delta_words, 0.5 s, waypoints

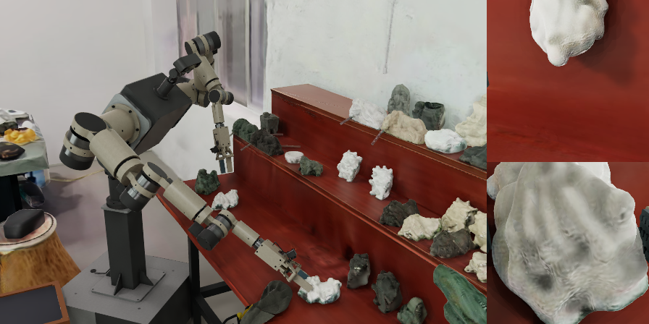R 194 830 1243, 78 49 -39, -23 -36 -91, 68. L -67 741 1907, 15 92 -36, -35 39 85, 75. Camera 861, 0 34 94, 100 0 0

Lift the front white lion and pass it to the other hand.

R left 7 away 13 ccw 1 close 41 L right 0 tipaway 0 open 1
